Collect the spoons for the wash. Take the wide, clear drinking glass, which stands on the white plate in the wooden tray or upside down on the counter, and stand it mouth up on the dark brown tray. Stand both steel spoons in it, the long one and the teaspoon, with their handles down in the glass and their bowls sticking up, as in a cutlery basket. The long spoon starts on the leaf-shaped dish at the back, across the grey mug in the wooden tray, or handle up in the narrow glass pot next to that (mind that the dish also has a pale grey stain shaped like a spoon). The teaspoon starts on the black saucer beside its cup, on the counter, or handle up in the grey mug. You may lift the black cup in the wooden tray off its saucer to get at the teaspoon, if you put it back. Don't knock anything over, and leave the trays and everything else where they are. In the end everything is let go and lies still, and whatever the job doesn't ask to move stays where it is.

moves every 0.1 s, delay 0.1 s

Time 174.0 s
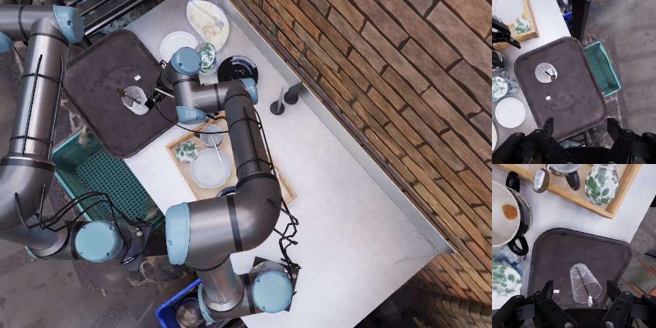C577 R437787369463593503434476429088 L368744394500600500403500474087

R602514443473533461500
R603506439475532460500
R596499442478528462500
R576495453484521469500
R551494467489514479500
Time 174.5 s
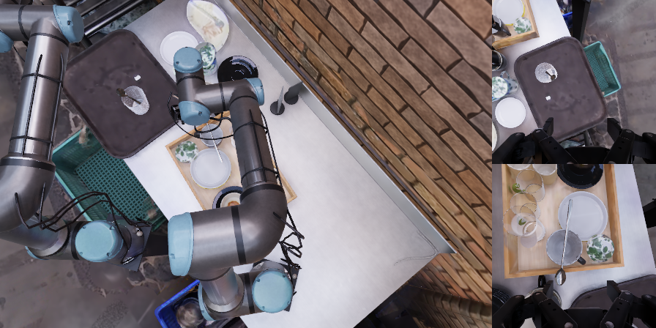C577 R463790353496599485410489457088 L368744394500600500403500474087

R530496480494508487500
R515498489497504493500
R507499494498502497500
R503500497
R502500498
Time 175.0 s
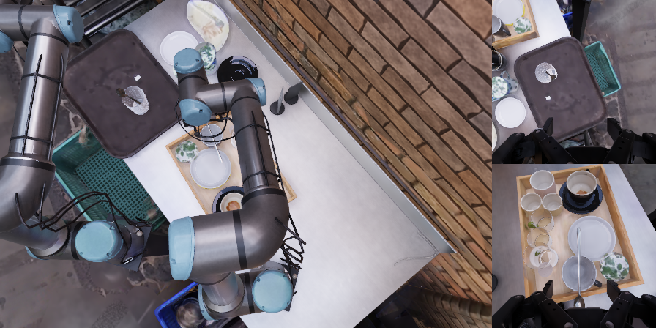C577 R472789347508597477406500466088 L368744394500600500403500474087

hold
hold
hold
hold
hold
R499502500500500500460
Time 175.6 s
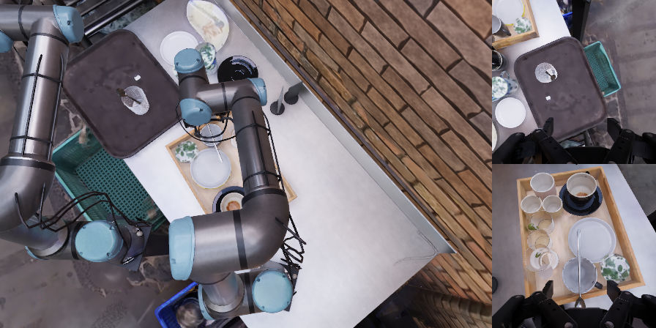C577 R473789346508597477406500466088 L368744394500600500403500474087

R499505499500499501460
R500510497499499502460
R500515495499499503490
R501519494498500503460
R501521493498500504466
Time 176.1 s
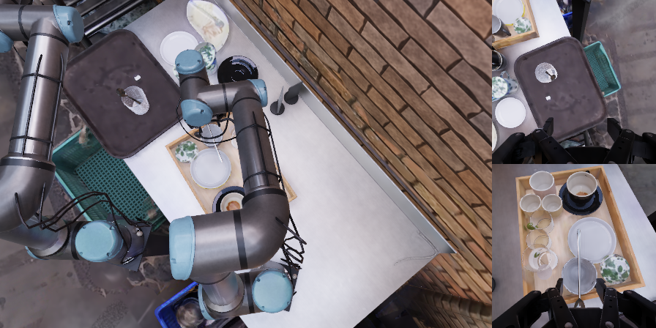C577 R473790346507597476406498465048 L368744394500600500403500474087

R501522494498500503477
R501522494498500502477
R501521494499500501488
R501521495
R501519495
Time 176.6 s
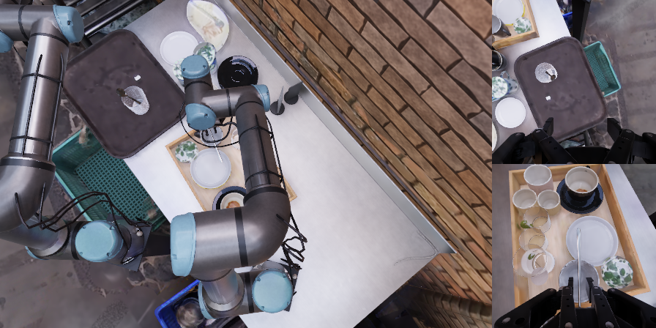C577 R473796344504597475406495466025 L368744394500600500403500474087

R501516496
R500512497500500500476
R500508498500500500476
R500506499500500500476
R500504499
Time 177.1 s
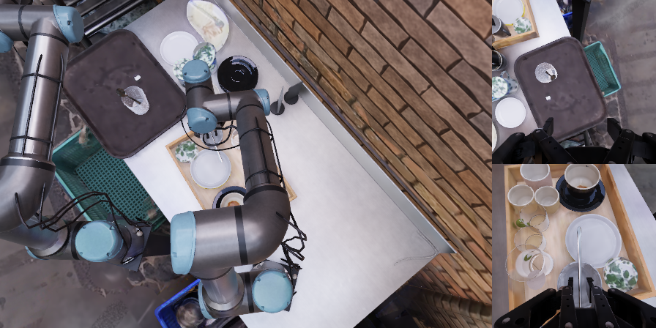C577 R473799343504597475406495466018 L368744394500600500403500474087

R500503500500500500489
R500503500500500500493
R500502499500500500493
R500502499500500500493
R500502499
R500502499
R500502499
R500502499
R500495499
R500489499
R500474499
R500460499
R500454500
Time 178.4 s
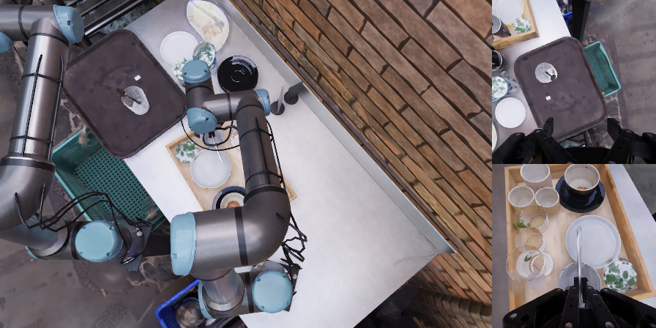C577 R473796343504597475406495466007 L368744394500600500403500474087

R500454500
R500465500
R500477500
R500486500
R500493500
